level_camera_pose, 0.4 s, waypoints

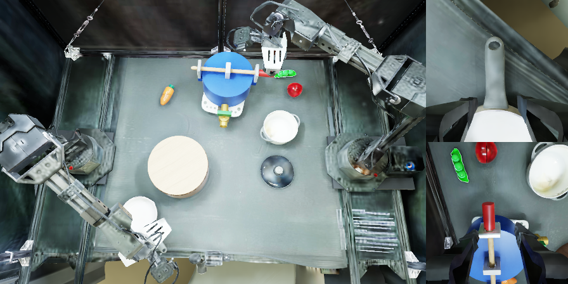R 176 723 462, 1 100 -1, -12 -1 -99, 47. L -196 873 -38, -2 100 3, -78 0 -63, 42. Camera 924, 0 96 29, 100 0 0
R544681365501600499488499401047 L451718241498600503422500437042

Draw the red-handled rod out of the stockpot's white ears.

R544680368501600499490499401048 L452716239500600501422501437044
